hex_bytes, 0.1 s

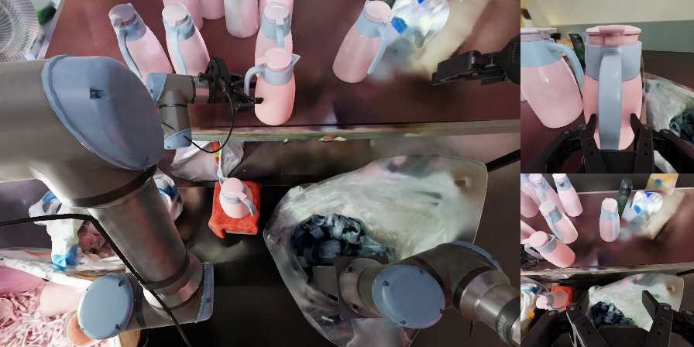R 365 349 312, 0 89 46, 100 0 0, 87. L -6 632 508, 85 43 30, 34 0 -94, 61. Camera 750, 1 94 34, 100 -1 0

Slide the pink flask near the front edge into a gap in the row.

80080080080080080000084C8638AB8E57FE79D4DC
